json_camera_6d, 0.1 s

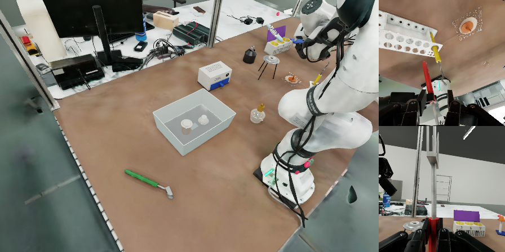R 778 -327 1039, -47 -76 44, 88 -38 27, 16. L 658 -352 996, 60 24 76, -17 -89 41, 38. Camera 788, 7 -65 -76
{"right": {"position": [0.778, -0.327, 1.039], "rotation": [0.040, -0.520, -0.854, 0.883, -0.381, 0.274], "gripper": 0.016}, "left": {"position": [0.658, -0.352, 0.996], "rotation": [-0.780, 0.382, 0.495, -0.174, -0.893, 0.415], "gripper": 0.038}}

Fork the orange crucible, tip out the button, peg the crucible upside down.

{"right": {"position": [0.742, -0.316, 1.013], "rotation": [0.118, -0.506, -0.854, 0.856, -0.384, 0.346], "gripper": 0.000}, "left": {"position": [0.658, -0.352, 0.996], "rotation": [-0.780, 0.382, 0.496, -0.173, -0.893, 0.415], "gripper": 0.038}}
